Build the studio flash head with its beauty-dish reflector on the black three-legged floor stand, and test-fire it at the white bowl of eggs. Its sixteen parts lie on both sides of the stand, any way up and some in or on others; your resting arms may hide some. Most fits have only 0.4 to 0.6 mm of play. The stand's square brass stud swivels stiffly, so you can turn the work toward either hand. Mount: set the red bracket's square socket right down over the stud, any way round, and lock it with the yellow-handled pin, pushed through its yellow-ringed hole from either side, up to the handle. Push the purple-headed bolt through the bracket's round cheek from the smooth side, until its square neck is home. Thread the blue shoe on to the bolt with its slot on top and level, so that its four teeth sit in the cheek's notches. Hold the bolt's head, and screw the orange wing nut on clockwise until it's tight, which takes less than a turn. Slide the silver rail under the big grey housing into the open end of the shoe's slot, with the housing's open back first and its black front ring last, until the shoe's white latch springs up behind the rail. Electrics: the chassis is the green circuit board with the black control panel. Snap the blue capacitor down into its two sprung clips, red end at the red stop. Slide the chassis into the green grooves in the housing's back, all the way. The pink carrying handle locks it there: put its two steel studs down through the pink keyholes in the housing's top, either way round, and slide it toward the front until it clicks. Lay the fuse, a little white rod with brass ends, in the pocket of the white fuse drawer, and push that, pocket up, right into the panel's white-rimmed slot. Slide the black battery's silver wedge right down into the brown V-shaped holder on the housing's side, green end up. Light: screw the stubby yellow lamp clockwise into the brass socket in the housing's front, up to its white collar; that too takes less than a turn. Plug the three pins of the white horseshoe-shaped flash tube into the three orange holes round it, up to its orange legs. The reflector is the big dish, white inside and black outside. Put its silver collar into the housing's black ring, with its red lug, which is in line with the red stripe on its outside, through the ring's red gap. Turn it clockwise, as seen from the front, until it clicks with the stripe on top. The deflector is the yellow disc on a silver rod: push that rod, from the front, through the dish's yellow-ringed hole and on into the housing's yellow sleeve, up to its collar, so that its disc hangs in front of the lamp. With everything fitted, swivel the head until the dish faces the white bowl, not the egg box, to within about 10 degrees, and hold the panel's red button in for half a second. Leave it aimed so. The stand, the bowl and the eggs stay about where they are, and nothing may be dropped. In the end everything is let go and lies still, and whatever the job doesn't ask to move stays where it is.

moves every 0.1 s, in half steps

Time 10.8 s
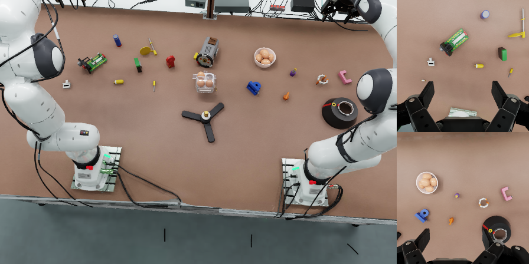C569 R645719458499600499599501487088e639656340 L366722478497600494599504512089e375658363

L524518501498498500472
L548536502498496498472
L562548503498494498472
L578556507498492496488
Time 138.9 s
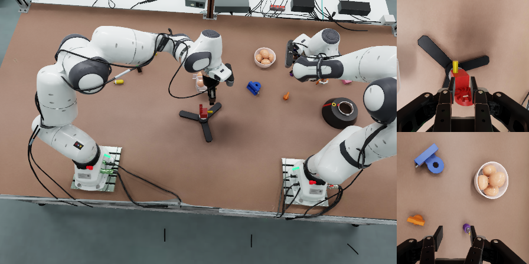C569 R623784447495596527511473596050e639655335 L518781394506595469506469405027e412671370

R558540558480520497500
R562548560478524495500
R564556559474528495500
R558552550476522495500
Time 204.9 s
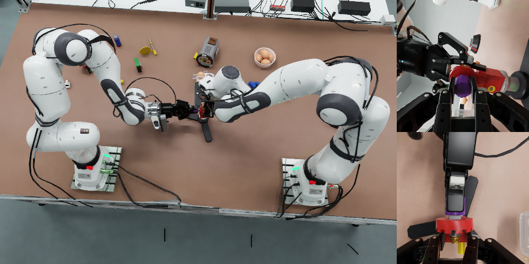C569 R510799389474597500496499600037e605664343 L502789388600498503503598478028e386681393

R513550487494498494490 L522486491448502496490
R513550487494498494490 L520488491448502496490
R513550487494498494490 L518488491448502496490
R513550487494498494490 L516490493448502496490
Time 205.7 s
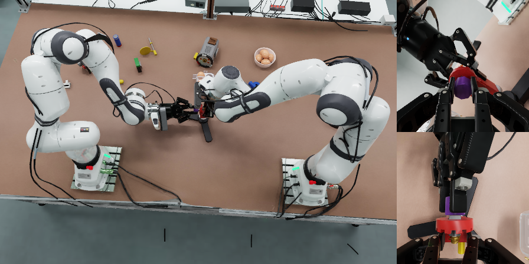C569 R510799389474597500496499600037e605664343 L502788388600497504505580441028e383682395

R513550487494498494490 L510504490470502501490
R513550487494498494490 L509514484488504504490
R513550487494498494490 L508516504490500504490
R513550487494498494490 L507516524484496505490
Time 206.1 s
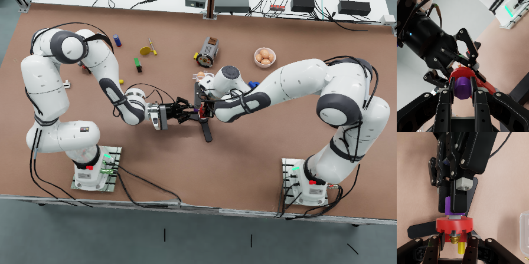C569 R510799389474597500496499600037e605664343 L502788388600497505505577436027e382683395

R513550487494498494490 L510500538478494499490
R513550487494498494490 L514484551472492493490
R513550487494498494490 L519474527482496491490
R513550487494498494490 L524462505494502490490
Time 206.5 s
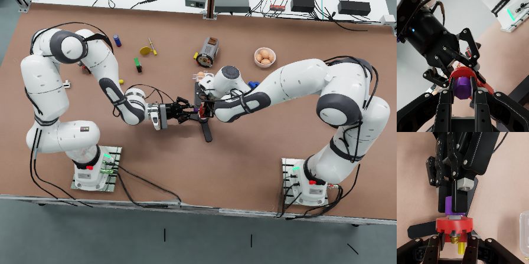C569 R510799389474597500497499600037e605664343 L502788388600497505506572431027e382683396

R513550487494498494490 L523476479506508494490
R513550487494498494490 L522488455514512499490
R513550487494498494490 L517506463508510504490
R513550487494498494490 L509524472498508508490
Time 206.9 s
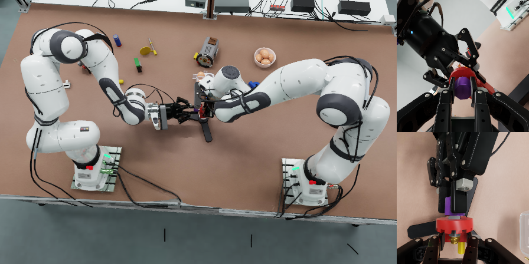C569 R510799389474597500496499600037e605664343 L502788388600497505505575434027e382683396

R513550487494498494490 L506524494488502508490
R513550487494498494490 L505522514482498507490
R513550487494498494490 L503522528478494507490
R513548487494498494490 L503522530480494507490
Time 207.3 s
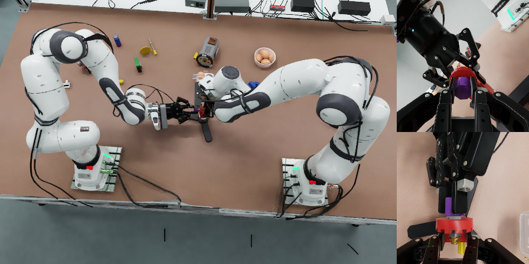C569 R510799389474597500496499600037e605664343 L502788388600497505505572431027e382683396

R513548487494498494490 L507506528490496502490
R513548487494498494490 L513490525498496498490
R513550487494498494490 L513492519
R513550487494498494490 L513492513500498498490
R513550487494498494490 L512494508500500500490
R513550487494498494490 L514496501
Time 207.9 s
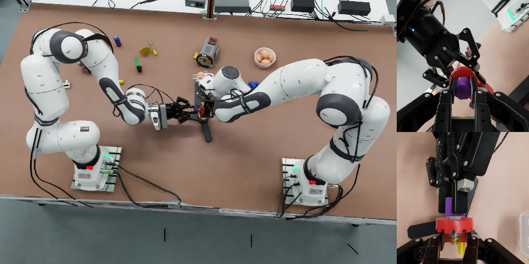C569 R510799389474597500496499600037e605664343 L502788388600497505505572431027e381683396

R513550487494498494490 L514496501
R513548487494498494490 L514496501
R513548487494498494490 L514496501
R513550487494498494490 L514496501
R513550487494498494490 L514496501
R513550487494498494490 L514496501
R513550487494498494490 L514496501
R513550487494498494490 L514496501
R513550487494498494490 L514496501
R513548487494498494490 L516492497500502498490
R513550487494498494490 L520486493500504498490
R513550487494498494490 L524484491
R513548487494498494490 L528482491500504496490
R513548487494498494490 L530482491500506496490
R513548487494498494490 L532480491500506494490
R513550487494498494490 L532480491500506494490
R513548487494498494490 L532480491500506494490
R513548487494498494490 L532480491500506494490
R513548487494498494490 L532480491500506494490
R513548487494498494490 L532480491500506494490
R513548487494498494490 L532480491500506496490
R513548487494498494490 L530480491500506496490
R513548487494498494490 L530480491500506496490
R513548487494498494490 L526486493500504496490
R513548487494498494490 L520492495
R513548487494498494490 L516496497500500496490
R513548487494498494490 L512500500
R513548487494498494490 L510502500
R513548487494498494490 L512502502508502498490
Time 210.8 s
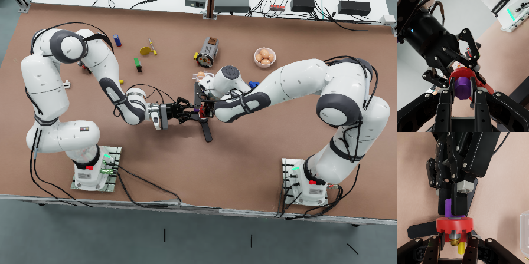C569 R510799389474597500496499600037e605664343 L503788388600497505506573432027e381684396

R513548487494498494490 L512502502516506497490
R513548487494498494490 L514502501506506502490
R513548487494498494490 L514500501494506504490
R513548487494498494490 L514500501482500507490
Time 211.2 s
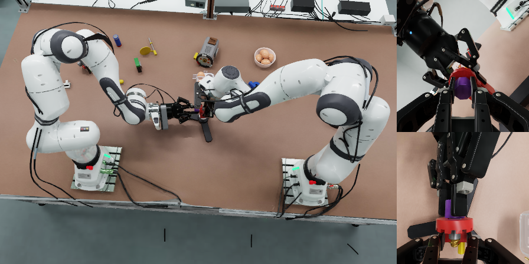C569 R510799389474597500496499600037e605664343 L503788388600496504506574433027e381684397

R513548487494498494490 L514500501474498507490
R513548487494498494490 L514500499484496505490
R513548487494498494490 L516502499496494500490
R513548487494498494490 L516502499508496498490
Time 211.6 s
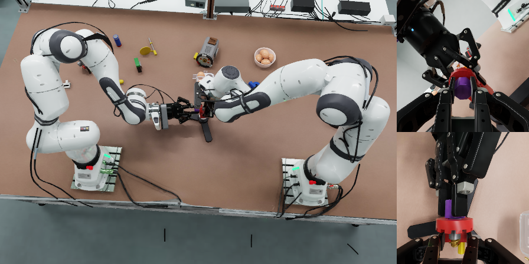C569 R510799389474597500496499600037e605664343 L503788388600497505506572431027e381684397

R513548487494498494490 L516502499518500495490
R513548487494498494490 L516502501510502496490
R513548487494498494490 L516502501500506498490
R513548487494498494490 L516500501486508503490
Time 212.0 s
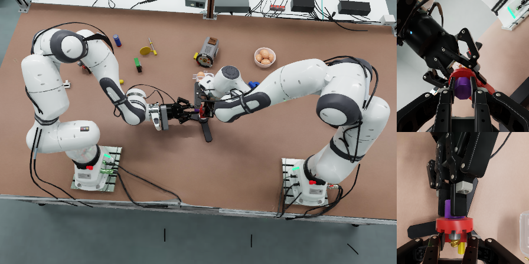C569 R510799389474597500496499600037e605664343 L503788388600496506507574433027e381685397

R513548487494498494490 L516500501476508505490
R513548487494498494490 L516500501484504505490
R513548487494498494490 L516500501496500506490
R513548487494498494490 L516502501502502504490
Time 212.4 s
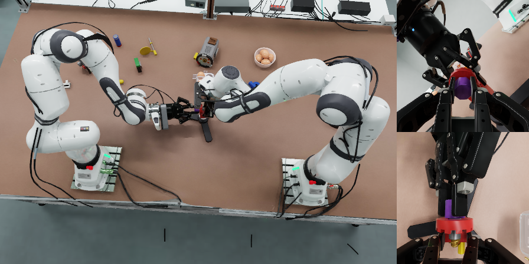C569 R510799389474597500496499600037e605664343 L503788388600496505507571430027e381685397

R513548487494498494490 L516502501
R513548487494498494490 L516502501
R513548487494498494490 L516502501
R513548487494498494490 L516502501
R513548487494498494490 L516502501
R513548487494498494490 L516502501
R513548487494498494490 L516502501
R513548487494498494490 L516502501
R513548487494498494490 L516502501
R510536492496498496490 L510508500
R506524494498500496490 L506516500500500506490
R504512498498500498490 L500524498500500508490
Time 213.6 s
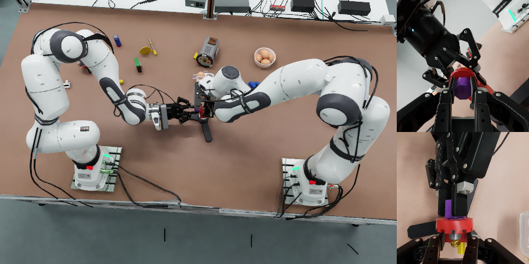C569 R510799389474597500496499600037e605664343 L503788388600496505507572431027e381685397

R500500500500500500490 L496530498498500508490
R500500500500500500523 L496530498498500508490
R500500500500500500523 L496530498498500508490
R500500500500500500523 L496530498498500508490
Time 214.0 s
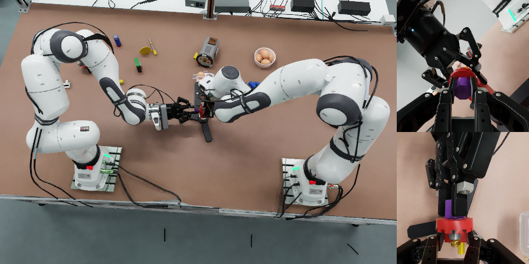C569 R510799389474597500496499600049e605664343 L503788388600496505507572431027e381685397

R500500500500500500518 L496530498498500508490
R500500500500500500505 L496530498498500508490
L496530498498500508490
L496530498498500508490
L496530498498500508490
L496530498498500508490
L496530498498500508490
L496530498498500508490
L496530498498500508490
L496530498498500508490
L496530498498500508490
L496530498498500508490
L496530498498500508490
R506478500 L496530498498500508490
R512456500 L496530498498500508490
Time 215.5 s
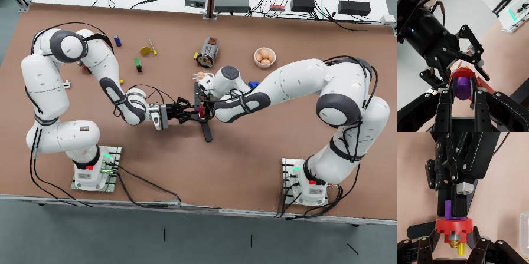C569 R509799390474597500497499600060e605664343 L503788388600496505507572431027e381685397

R522436501498506500481 L496530498498500508490
R532418501494510498481 L496530498498500508490
R548412504490518496481 L496530498498500508490
R559414512488522496500 L496530496498500508490
